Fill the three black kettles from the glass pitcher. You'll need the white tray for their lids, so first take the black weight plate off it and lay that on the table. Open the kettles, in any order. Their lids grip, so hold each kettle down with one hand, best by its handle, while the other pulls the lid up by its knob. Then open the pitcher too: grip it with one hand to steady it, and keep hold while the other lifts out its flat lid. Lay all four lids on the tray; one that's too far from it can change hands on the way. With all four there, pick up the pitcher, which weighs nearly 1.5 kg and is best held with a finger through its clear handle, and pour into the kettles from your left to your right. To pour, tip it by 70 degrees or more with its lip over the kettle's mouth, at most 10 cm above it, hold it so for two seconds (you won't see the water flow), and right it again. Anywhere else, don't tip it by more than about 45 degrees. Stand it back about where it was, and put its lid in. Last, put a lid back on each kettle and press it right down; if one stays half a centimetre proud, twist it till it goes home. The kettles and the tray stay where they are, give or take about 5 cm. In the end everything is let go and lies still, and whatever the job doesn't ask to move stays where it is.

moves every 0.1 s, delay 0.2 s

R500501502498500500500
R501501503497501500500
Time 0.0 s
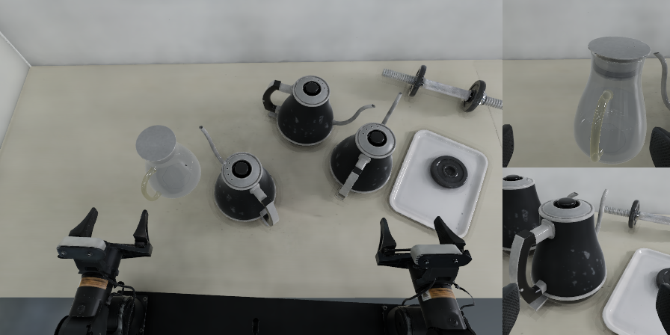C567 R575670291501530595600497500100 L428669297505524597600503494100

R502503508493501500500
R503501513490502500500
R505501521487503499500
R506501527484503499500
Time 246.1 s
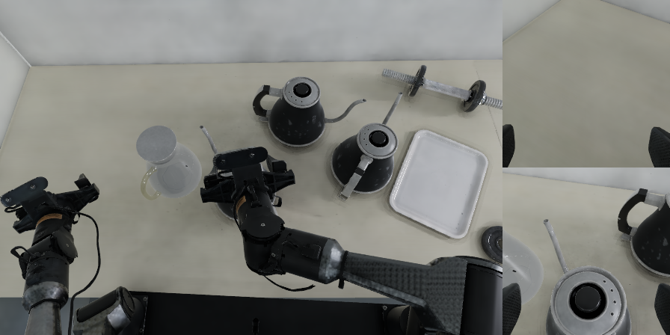C567 R492653314483562577598501521098 L391673312461557572588499548098

hold
hold
hold
hold
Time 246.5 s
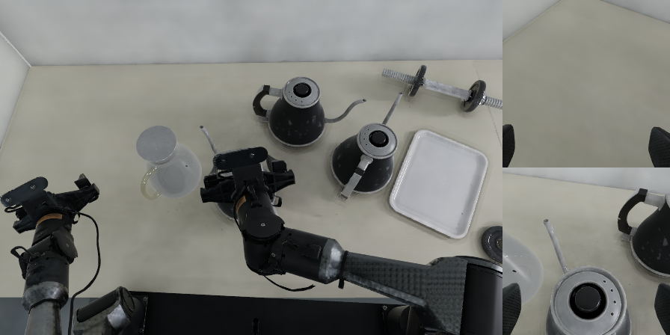C567 R492653314483562577598501521098 L391673312461557572588499548098

done
